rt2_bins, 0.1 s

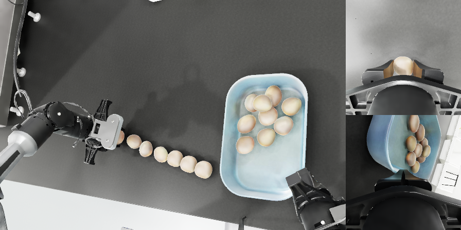R 206 -106 70, 71 41 -57, 48 31 82, 0. L 268 378 25, -1 -1 -100, 99 -15 -1, 37. Camera 172 -218 693, 19 53 -83, 12 -85 -52

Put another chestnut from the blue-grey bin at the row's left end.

0 128 128 128 128 128 128 255 128 127 127 128 128 128 203
